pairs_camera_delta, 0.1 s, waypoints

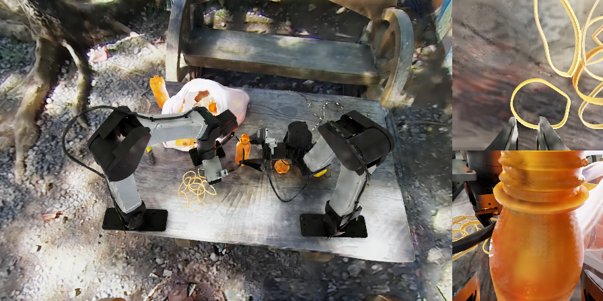R 60 3 896, -98 1 21, 8 -90 44, 75. L -60 55 921, -1 54 84, -92 32 -22, 17. Camera 878, -1 -46 -89

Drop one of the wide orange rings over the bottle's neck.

R: rotation rx=-0.6 ry=+0.7 rz=+0.1 grip=-1 | L: position x=+8 y=-1 z=+1 rotation rx=-3.1 ry=+3.3 rz=-0.8 grip=+1
